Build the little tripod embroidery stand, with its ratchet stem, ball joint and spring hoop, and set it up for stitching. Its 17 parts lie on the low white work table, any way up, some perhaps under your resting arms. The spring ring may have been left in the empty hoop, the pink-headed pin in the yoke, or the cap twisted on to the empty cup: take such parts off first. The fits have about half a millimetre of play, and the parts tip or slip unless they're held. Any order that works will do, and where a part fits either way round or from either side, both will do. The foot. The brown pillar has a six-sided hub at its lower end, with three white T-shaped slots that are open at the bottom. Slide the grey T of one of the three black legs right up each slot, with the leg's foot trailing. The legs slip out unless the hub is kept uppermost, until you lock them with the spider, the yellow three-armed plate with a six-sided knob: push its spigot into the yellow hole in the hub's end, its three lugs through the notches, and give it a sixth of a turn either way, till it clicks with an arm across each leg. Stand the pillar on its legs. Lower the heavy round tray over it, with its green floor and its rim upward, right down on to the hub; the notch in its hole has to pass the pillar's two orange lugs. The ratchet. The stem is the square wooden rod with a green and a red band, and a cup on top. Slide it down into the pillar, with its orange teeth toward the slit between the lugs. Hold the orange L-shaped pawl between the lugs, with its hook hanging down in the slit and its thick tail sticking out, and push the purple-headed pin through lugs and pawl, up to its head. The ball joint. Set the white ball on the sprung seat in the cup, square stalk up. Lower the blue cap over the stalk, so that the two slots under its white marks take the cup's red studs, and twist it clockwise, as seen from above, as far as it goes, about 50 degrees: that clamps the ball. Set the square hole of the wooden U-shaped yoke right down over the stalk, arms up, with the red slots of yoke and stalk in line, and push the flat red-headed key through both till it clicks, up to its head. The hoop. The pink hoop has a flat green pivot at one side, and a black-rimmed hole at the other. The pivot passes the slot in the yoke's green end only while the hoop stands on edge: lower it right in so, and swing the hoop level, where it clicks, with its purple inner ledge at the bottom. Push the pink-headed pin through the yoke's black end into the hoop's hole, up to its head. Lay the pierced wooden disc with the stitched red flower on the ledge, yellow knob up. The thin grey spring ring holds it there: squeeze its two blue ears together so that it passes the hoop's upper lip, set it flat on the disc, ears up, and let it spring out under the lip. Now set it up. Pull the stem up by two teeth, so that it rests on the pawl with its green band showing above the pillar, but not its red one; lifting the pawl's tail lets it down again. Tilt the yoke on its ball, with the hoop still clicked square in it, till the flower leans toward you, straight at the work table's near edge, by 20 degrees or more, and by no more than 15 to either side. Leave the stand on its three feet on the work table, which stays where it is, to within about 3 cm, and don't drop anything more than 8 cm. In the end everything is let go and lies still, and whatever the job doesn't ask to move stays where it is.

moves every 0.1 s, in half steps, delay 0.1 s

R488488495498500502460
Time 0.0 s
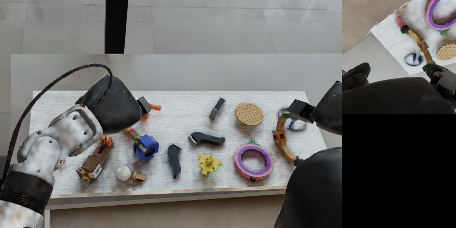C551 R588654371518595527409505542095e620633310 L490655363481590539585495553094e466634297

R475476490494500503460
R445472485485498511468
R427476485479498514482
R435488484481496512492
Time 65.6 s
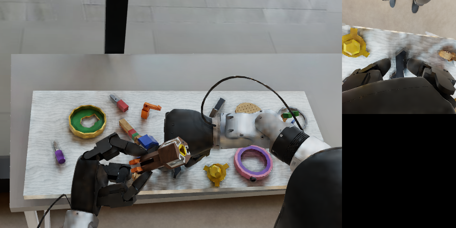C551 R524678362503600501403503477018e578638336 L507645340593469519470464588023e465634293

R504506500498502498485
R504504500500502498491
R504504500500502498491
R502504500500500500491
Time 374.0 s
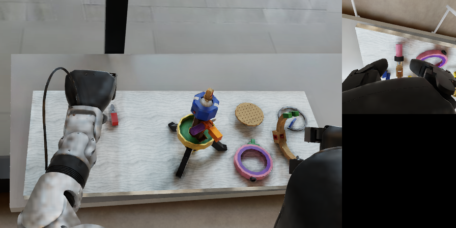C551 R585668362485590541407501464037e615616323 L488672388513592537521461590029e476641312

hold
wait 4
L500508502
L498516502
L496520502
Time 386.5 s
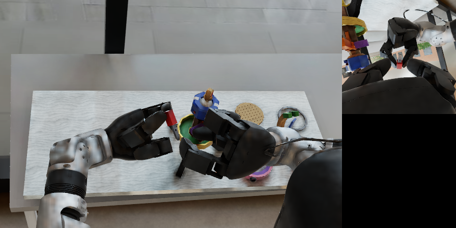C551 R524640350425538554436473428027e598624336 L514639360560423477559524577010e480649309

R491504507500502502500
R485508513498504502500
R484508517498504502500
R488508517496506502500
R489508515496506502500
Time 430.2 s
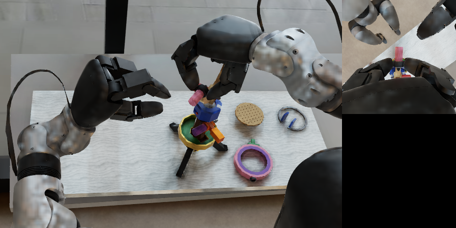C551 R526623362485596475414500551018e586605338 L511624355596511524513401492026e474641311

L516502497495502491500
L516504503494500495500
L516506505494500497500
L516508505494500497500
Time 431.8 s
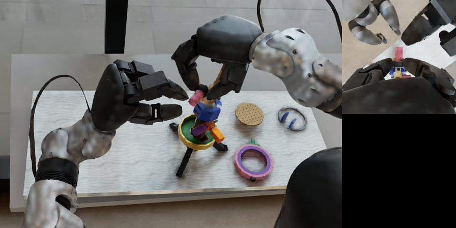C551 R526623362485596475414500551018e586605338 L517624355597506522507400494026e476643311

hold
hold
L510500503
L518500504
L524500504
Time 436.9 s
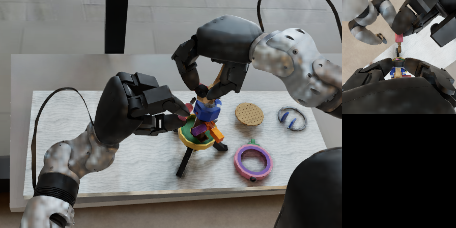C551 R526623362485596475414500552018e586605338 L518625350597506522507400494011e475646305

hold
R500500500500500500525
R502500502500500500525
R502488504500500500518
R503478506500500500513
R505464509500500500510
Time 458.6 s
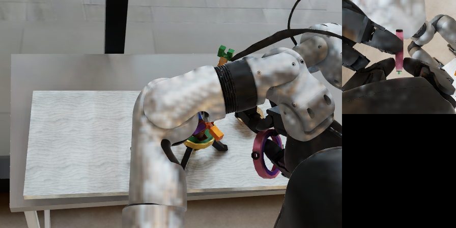C551 R555634351510558419430562536012e596602334 L551629346470561573544577454020e510600332

L516468459498500498507
L500470460498496496512
L481476464497492494511
L455482466495488489510
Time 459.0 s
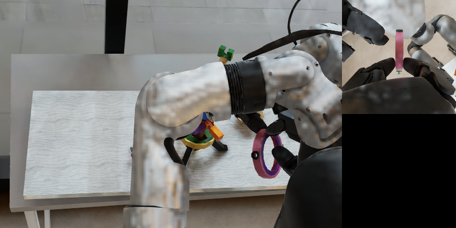C551 R555634351510558419430562536012e596602334 L551624341469561573546576455025e508596329

L441484464495484486508
L445488467495486486506
L444496471495484484506
L436500476494480479505
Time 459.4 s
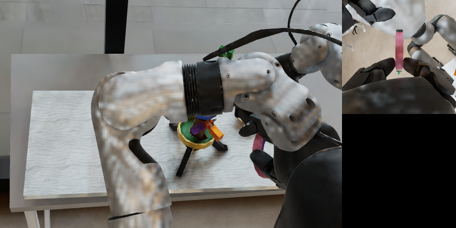C551 R555634351510558419430562536012e596602334 L540622336467565568557571459027e495595326

L446502481496482482505
L445506485496482480505
L441512489494478477505
L456508494496482482505
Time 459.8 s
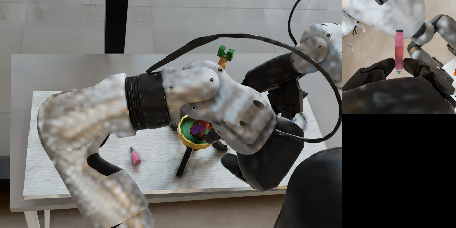C551 R555634351510558419430562536012e596602334 L527623334465572560571562468028e482599320

L464512497498484482505
L456518502496480478505
L443528511496472474505
L447530513498472474505
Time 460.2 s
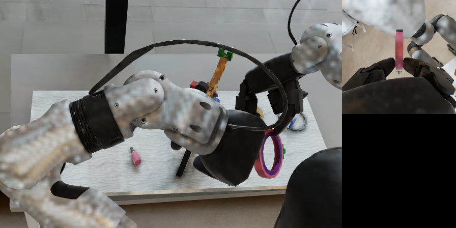C551 R555634351510558419430562536012e596602334 L518627334466579552583551477028e471604310

L454532520500472474500
L456534524500472474500
L461540531500472474500
L463542535502472474500
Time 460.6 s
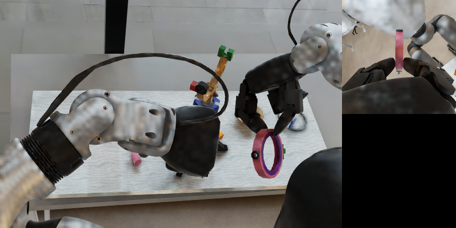C551 R555634351510558419430562536012e596602334 L509634337470586542593536492028e465608299

L470548541502470474500
L472550548502468474500
L479556552500468474500
L481562552500468474500
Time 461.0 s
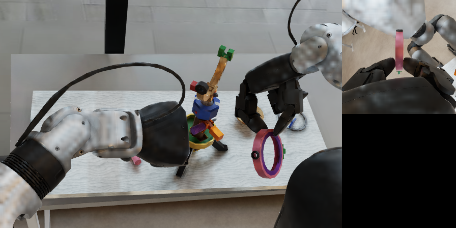C551 R555634351510558419430562536012e596602334 L504644343477591535597521510028e464611295

L490544539502478482500
L496544540501480486500
L502552544501480484500
L502558544499478484500
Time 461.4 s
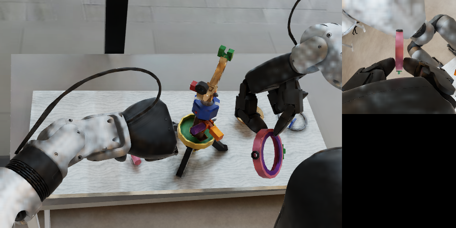C551 R555634351510558419430562536012e596602334 L504654350484594530597510522028e464617298

L502554542501480486500
L506546539503484490500
L509542535503486492500
L505532529503490494500e508518521
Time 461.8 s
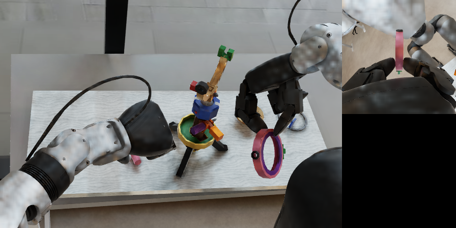C551 R555634351510558419430562536012e596602334 L505664356488596527594503533028e465624302

L504522522502494496500e507510517
L503518516
L505518512502498498500
L503514512
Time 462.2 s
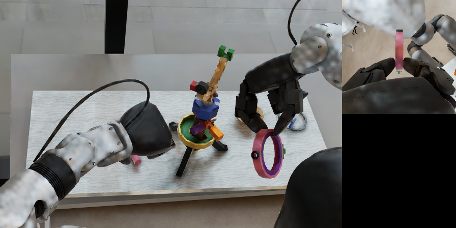C551 R555634351510558419430562536012e596602334 L506668359488596526593502536028e466627305

L501514510
L501512510
L503512508504500498500
L503510508
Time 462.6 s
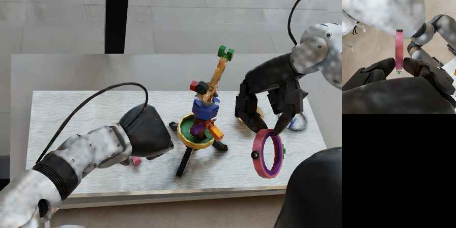C551 R555634351510558419430562536011e596602334 L505671360488596526593502537028e467628306

L503504506
L503498506
L506496503
L506496503
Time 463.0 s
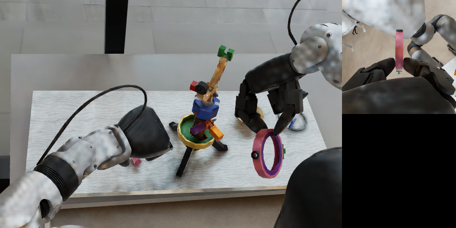C551 R555634351510558419430562536011e596602334 L505672360488596526593501538028e467629306

L506494503
L506494503
L506496503
L504496502
L502496502
L502496502
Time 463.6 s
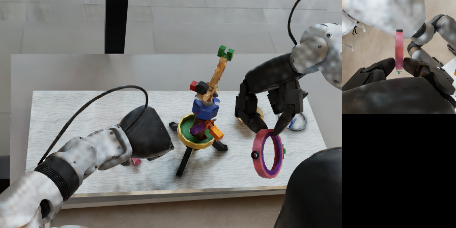C551 R555634351510558419430562536011e596602334 L506672360489596527593501537028e467629306

hold
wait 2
L500512504
L497524508
L495528510
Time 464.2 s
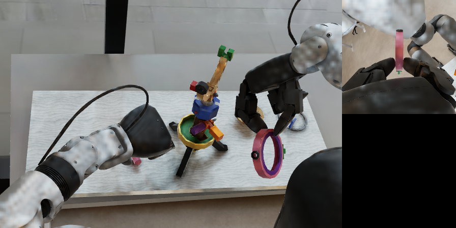C551 R555634351510558419430562536011e596602334 L506673362490595528593499537028e468630306

L492530503
L494524501
L496520500
L496516498
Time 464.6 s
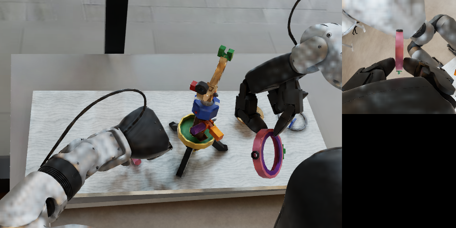C551 R555634351510558419430562536011e596602334 L505676363489595528593500537028e469632308

L498514498
L498510496
L498508496
L498506496498502502470
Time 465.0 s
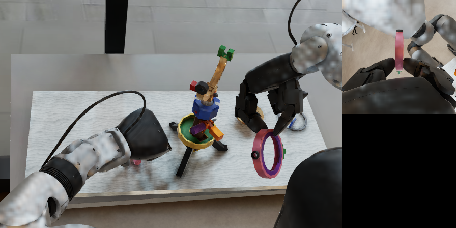C551 R555634351510558419430562536011e596602334 L505677363489595528593500537028e469632308

L498506496498502502470
L498506496498502502482
L500504496498502500492
L500504496498502500492
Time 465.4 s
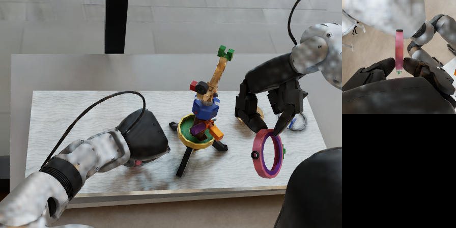C551 R555634351510558419430562536011e596602334 L505677363489595528593500537011e469632308

L500504496498502500492
L500492496
L500482496
L500464498
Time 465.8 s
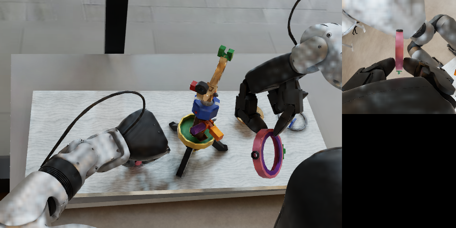C551 R555634351510558419430562536011e596602334 L505677362488596527594502535011e469631308

L502446502
L504454504
L506472505
L503486506
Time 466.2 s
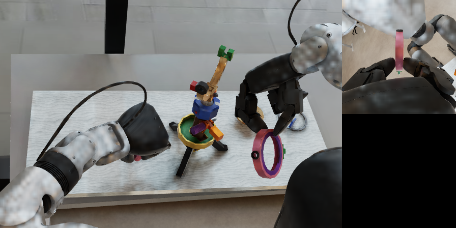C551 R555634351510558419430562536011e596602334 L505672361488596526594502535011e468629307

L501488508
L501488506
L501488508
L501490506
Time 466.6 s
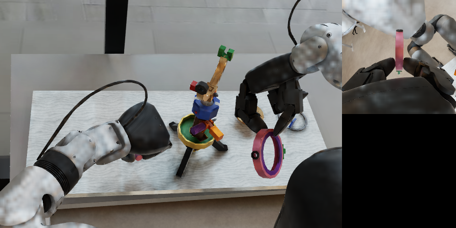C551 R555634351510558419430562536011e596602334 L505671362489596527594501535011e468629307

L500494504
hold
hold
hold
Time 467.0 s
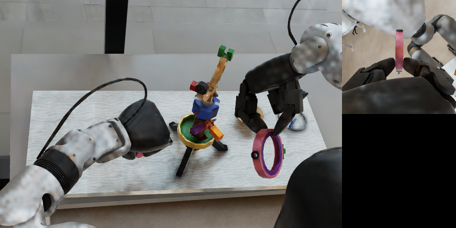C551 R555634351510558419430562536011e596601334 L505670362489596527593500536011e468628307

hold
R495482506506498503492 L500482498499500490492
R493462509510498503492 L500464496500500478492
R483440514521496508492 L505454492499502464492
R474430516529492511492 L507454491498502456492
R470430517537490513492 L505460488496502453492
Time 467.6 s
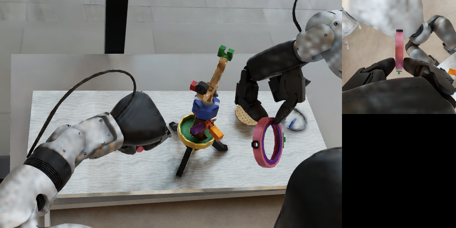C551 R552625353509566426427555540011e594598333 L505663362506596527592484536011e467626305

R470436517539490514492 L505464488496502451492
R470442521539490514492 L505466490498502452492
R468446525539490512492 L503468490498502452492
R464450537539490512492 L503468490498500454492
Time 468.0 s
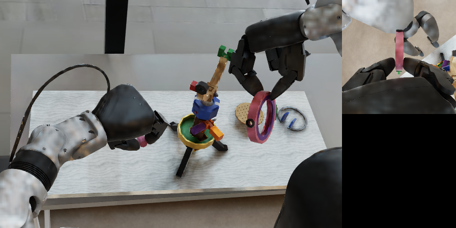C551 R546614356507582443420539546011e591594332 L506657360532591526584460536011e466626303

R464452545541490512492 L501470490498500454492
R465458557541492512492 L503472490498502454492
R466462565541492512492 L501472492498502454492
R478474548527494509492 L503482492497502468492
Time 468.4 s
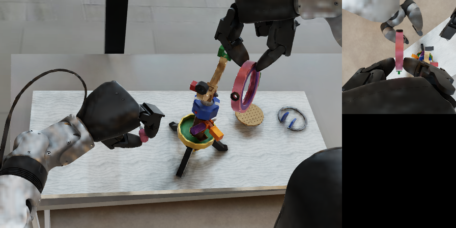C551 R539607365504593465415521548011e585592332 L506652359555579526571439536011e466628302

R484482541522496506492 L503486494498500474492
R485488537520496504492 L503488494498500476492
R482490541522496504492 L503488494498500474492
R484488543522496504492 L503488494498500474492
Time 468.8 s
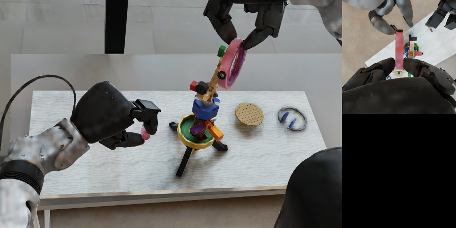C551 R535605371501597476413513547011e580593333 L506650358566571526561430536011e466629302

R484508539522496504492 L503484492497502466492
R485528535520496504492 L503480492498502458492
R492528521514496501492 L501476490496502453492
R497516510506498499492 L501476490496500453492
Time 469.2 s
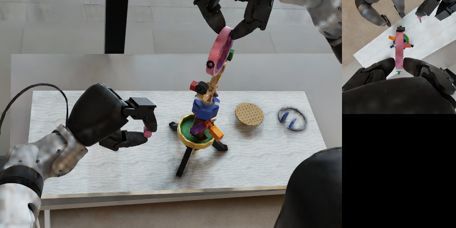C551 R532608377499599487411505545011e577594334 L507647357580555525545419537011e467632303

R502504504 L501474488498500452492
R504504502 L503476490498500452492
R504504502 L501476490498502452492
R502504502 L501478490496502451492
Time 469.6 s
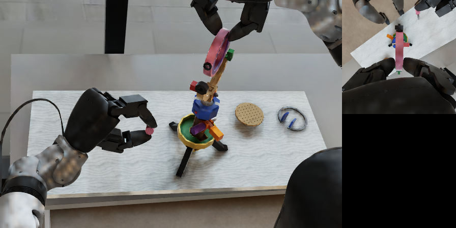C551 R532608377499599488410504544011e578595335 L508642356592531524521410537011e468636302

R502504502 L501478488496500451492
L501480488496500451492
L503480488498502452492
L503478488498502452492
